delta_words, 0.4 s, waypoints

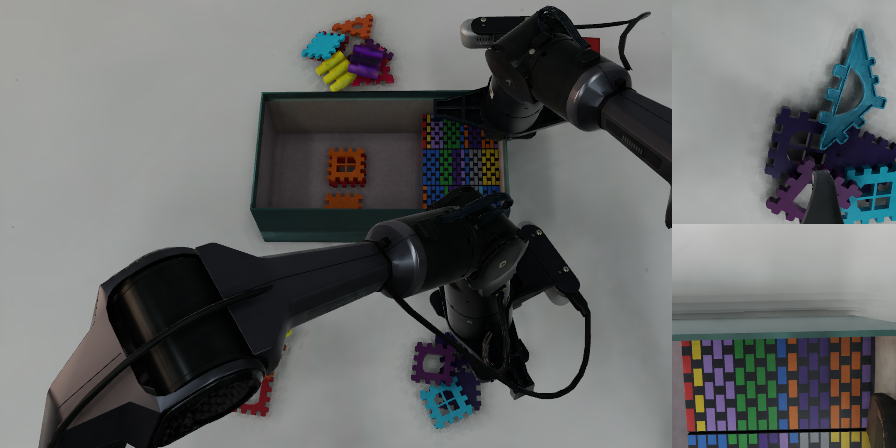R 130 779 456, 1 97 24, 100 0 -5, 2. L 84 780 197, 9 99 -14, 42 -16 -89, 53. Camera 856, -8 91 40, 100 8 0

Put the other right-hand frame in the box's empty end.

R right 0 close 2 L left 40 up 4 away 2 tipnear 4 ccw 38 tipright 4 open 5
